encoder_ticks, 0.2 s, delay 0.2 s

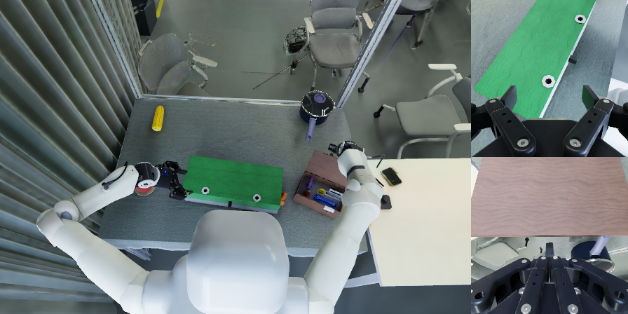R joints -92 -32 147 -43 120 -13 -29, 583 -450 214, 44 -18 -88, 39 92 0, 0. L joints -75 60 -90 -106 -11 -22 -39, 395 175 259, 22 -58 -79, -94 -35 0, 86. Camera -22 -19 1273, 47 2 -88, 5 -100 1
997,1682,3722,1560,3410,1903,1724,0,1194,2727,1025,845,1925,1794,1609,86

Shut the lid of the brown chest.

931,1632,3732,1375,3414,1837,1818,0,1194,2727,1025,845,1925,1794,1609,86
